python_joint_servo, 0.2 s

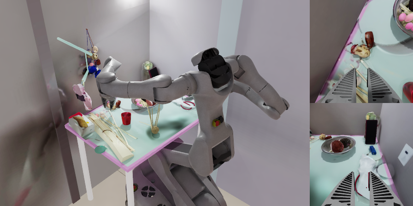R joints -129 -12 26 -158 22 -48 11, 356 -283 92, 79 13 -60, 17 -99 0, 42. L joints -10 39 89 -85 -51 67 -20, 644 162 65, 30 -9 -95, -81 -55 -21, 31. Camera -841 1019 1248, 63 -53 -56, -65 -76 0
right.servo_j([-2.249, -0.217, 0.458, -2.759, 0.388, -0.834, 0.199])
right.gripper.move(0.042)
left.servo_j([-0.181, 0.674, 1.560, -1.475, -0.893, 1.162, -0.357])
left.gripper.move(0.031)

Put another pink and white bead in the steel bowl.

right.gripper.move(0.043)
left.servo_j([-0.249, 0.643, 1.655, -1.367, -0.809, 1.116, -0.491])
left.gripper.move(0.033)
